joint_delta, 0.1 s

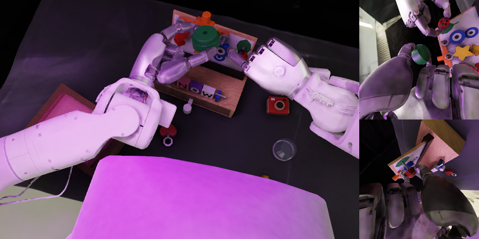R joints 101 -37 -44 87 -133 -45 -17, 517 -41 172, 58 43 -69, -32 -66 -68, 28, tips -48 -77 198, -45 -113 197, -26 -77 97, -6 -78 92, 12 -86 82. L joints 40 -46 29 112 -58 -48 -20, 491 39 246, 48 -87 -11, 79 48 -37, 52, tips -52 67 197, -52 134 198, -27 81 94, -5 83 90, 13 89 80. Camera 174 24 794, 27 6 -96, 21 -98 0

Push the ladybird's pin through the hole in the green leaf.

R497505501490506495506473t500500500 L500500500500500500500455t500500500i500500500m500500500
